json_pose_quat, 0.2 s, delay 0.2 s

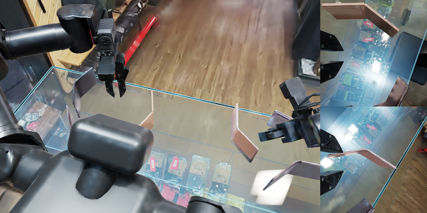R 406 -345 161, 33 31 -89, 67 -74 -1, 34. L 393 186 151, -7 -3 -100, -41 91 0, 19. Camera -121 -193 852, 57 23 -78, 38 -93 0
{"right": {"position": [0.406, -0.345, 0.161], "rotation": [0.090, -0.908, -0.349, -0.214], "gripper": 0.034}, "left": {"position": [0.393, 0.186, 0.151], "rotation": [0.037, 0.209, -0.977, 0.006], "gripper": 0.019}}

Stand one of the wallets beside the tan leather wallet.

{"right": {"position": [0.427, -0.307, 0.151], "rotation": [0.050, -0.949, -0.261, -0.172]}, "left": {"position": [0.351, 0.303, 0.162], "rotation": [0.067, 0.218, -0.973, 0.017], "gripper": 0.020}}
